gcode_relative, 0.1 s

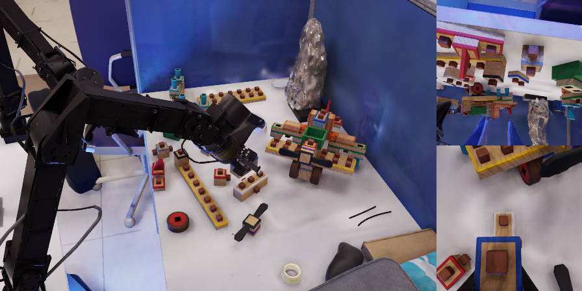R 505 -183 105, 58 20 -79, 33 -94 0, 31. L 297 25 119, 70 -20 -69, 15 98 -13, 20. Camera 161 -819 740, 31 71 -63, 92 -40 0

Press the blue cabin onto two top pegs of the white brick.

T1 G91 G1 X1.6 Y0.7 Z-5.4 A0.0 B0.0 C0.0 S0.0
T2 G91 G1 X0.0 Y0.0 Z0.0 A0.0 B0.0 C0.0 S20.4
